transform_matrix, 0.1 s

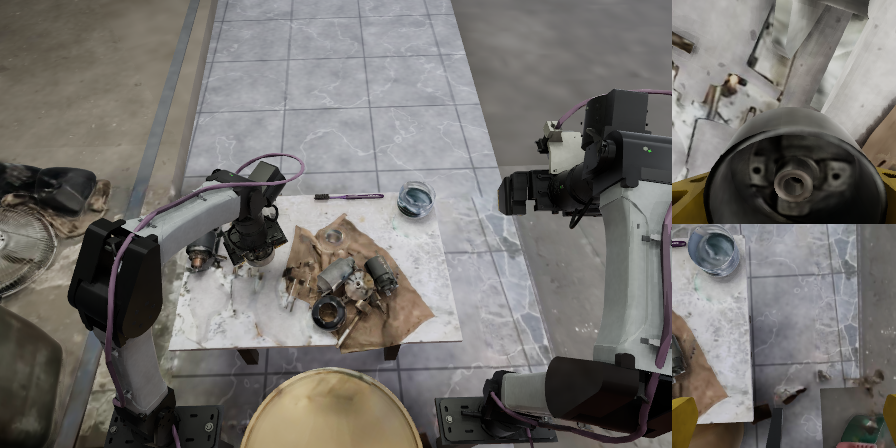R 279 -362 313, 47 -2 -88, -3 -100 0, 94. L 341 149 80, 12 6 -99, 46 -89 1, 67. Camera -122 -24 846, 57 0 -82, -3 -100 -2
right matrix: 0.882 -0.029 0.471 0.279 -0.024 -1.000 -0.018 -0.362 0.471 0.005 -0.882 0.313; gripper: 0.094
left matrix: 0.878 0.462 0.123 0.341 0.459 -0.887 0.058 0.149 0.136 0.006 -0.991 0.080; gripper: 0.067

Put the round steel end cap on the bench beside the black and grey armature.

left matrix: 0.873 0.475 0.105 0.336 0.475 -0.879 0.026 0.183 0.105 0.027 -0.994 0.071; gripper: 0.025
